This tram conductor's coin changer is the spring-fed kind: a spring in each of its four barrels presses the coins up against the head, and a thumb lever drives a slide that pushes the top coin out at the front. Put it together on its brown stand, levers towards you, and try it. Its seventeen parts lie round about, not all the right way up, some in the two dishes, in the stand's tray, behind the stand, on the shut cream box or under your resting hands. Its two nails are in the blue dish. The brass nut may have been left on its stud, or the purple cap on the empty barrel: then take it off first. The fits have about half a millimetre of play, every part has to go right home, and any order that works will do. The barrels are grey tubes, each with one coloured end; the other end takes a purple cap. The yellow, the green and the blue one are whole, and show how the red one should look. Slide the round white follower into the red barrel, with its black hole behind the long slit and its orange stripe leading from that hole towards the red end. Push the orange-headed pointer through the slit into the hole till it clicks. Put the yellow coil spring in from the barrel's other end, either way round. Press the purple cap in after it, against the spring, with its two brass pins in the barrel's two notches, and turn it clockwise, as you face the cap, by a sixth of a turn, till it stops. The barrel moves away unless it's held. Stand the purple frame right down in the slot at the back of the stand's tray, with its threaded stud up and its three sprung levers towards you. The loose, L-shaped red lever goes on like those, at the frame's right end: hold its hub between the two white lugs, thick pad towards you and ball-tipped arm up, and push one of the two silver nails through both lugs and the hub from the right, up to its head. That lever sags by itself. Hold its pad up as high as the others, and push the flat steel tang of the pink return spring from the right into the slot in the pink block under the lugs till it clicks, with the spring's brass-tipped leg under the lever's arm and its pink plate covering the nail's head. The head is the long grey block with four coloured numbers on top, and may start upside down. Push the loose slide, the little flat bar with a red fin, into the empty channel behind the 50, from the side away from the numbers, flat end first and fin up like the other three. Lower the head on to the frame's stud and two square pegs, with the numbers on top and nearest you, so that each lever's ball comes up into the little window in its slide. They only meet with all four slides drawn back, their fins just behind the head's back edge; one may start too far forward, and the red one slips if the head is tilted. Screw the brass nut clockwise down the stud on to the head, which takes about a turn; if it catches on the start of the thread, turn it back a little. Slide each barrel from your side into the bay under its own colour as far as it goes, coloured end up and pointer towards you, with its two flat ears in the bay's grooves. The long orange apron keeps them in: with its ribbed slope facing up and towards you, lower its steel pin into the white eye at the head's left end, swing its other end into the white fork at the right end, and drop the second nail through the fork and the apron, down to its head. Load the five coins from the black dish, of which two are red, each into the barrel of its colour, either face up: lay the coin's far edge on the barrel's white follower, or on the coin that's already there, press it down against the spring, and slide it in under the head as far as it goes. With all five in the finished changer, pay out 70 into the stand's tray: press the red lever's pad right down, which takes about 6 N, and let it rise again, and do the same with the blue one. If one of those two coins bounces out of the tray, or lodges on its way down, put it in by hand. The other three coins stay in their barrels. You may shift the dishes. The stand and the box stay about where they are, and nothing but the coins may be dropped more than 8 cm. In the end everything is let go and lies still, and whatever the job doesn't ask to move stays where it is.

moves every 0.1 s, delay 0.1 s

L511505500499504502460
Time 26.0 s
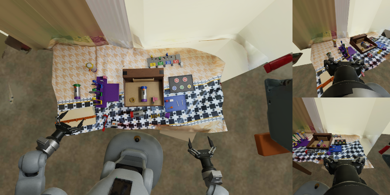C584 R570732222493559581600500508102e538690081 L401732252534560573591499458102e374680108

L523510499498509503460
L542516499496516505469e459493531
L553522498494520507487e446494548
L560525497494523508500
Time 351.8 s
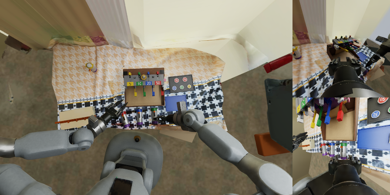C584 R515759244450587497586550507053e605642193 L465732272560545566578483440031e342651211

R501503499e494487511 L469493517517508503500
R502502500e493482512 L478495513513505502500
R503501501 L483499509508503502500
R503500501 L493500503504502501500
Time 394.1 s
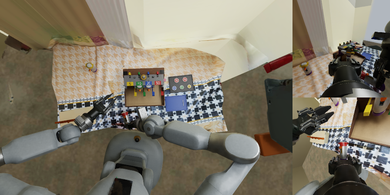C584 R471751235449585509581544538038e588646214 L455729278565533568572500431031e337647201

R528479482528504506490
R529488495528504507490
R535497509528505506490e531519441
R537502513527505506490e523523445
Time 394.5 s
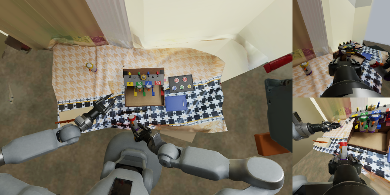C584 R483744236443566548580531552038e604649193 L455729278565533568572500431031e337647201

R539505520527506506490
R542507524528506505490
R542507535527506504490
R543509544525506503490e497532487
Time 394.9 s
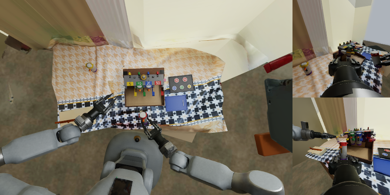C584 R498743247442533574581517556038e608658180 L455729278565533568572500431031e337647201

R537505549523504502490e495533489
R534506547518504502490
R525503540514503501490
R519501533512502501490e493533481
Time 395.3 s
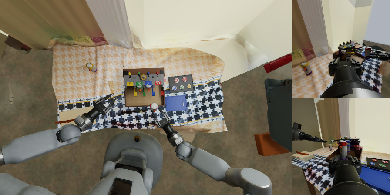C584 R511744265445509583584504555038e606669176 L455729278565533568572500431031e337647201

R513501522509502501490e494533471
R516503516506503501490
R508501508503501500490
R503499505
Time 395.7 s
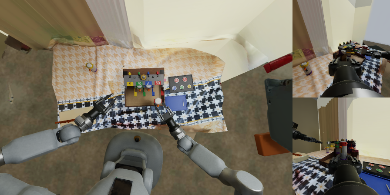C584 R515745272446500584584501554038e604678171 L455729278565533568572500431031e337647201

R500498502
hold
hold
hold
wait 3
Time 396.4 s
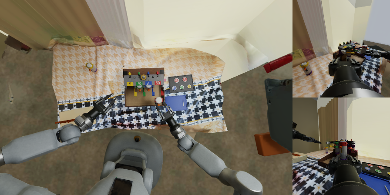C584 R515744273446500584584500554038e604679171 L455729278565533568572500431031e337647201

hold
R498500505
R497500510499500500490
R498499513
R500497513e497509492
R501499512e496512489
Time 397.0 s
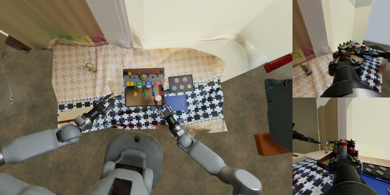C584 R513744277446501584584501554038e603680172 L455729278565533568572500431031e337647201

R502500512
R500499514
R499499513
R499498512e496510494
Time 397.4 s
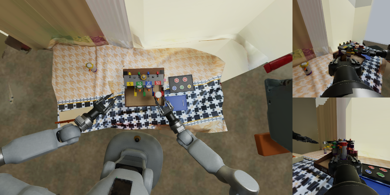C584 R514745281446501584584501554038e602683170 L455729278565533568572500431031e337647201

R500499507e496511489
R500499504
R500500505
R500500507
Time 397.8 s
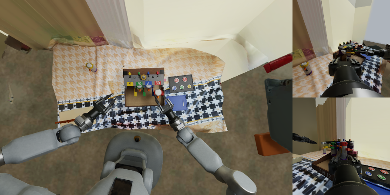C584 R514745284446501584584501554038e600686168 L455729278565533568572500431031e337647201

R500499507e496508495
R499499507e495510492
R500499505
R500500502
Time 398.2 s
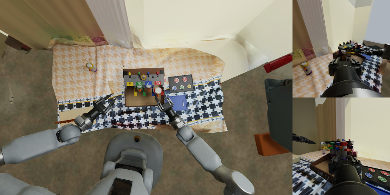C584 R513744286446501584584501554038e599688167 L455729278565533568572500431031e337647201

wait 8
R500500501
R500500502
R499500502499499500490
R500500503
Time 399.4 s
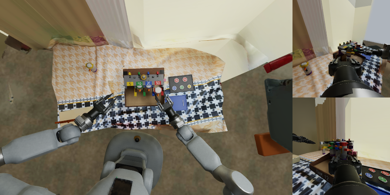C584 R513745287446501584584501554038e599689167 L455729278565533568572500431031e337647201

R500499503e497507493
R501500504e496509491
R502501504
R502501505499501499490
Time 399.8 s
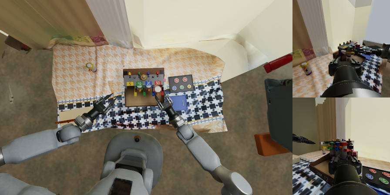C584 R513744288445501584584501555038e598691166 L455729278565533568572500431031e337647201

R501501505
R500500506
R500500504e496506496
Re497505495
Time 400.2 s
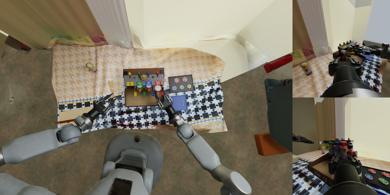C584 R513745290446503584584501554038e597692166 L455729278565533568572500431031e337647201

hold
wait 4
R500501501
R500501502
R500500504
